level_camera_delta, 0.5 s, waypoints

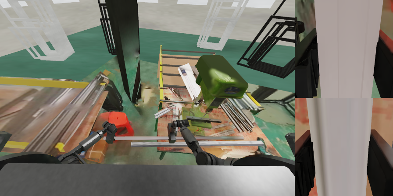R 238 1047 403, 2 100 0, 0 0 -100, 28. L -336 1065 405, 1 100 0, -1 0 100, 28. Base. Camera 1094, 1 73 68, 100 -1 0

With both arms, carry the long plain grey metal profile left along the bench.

R488506499501500496472 L489521500500500497472
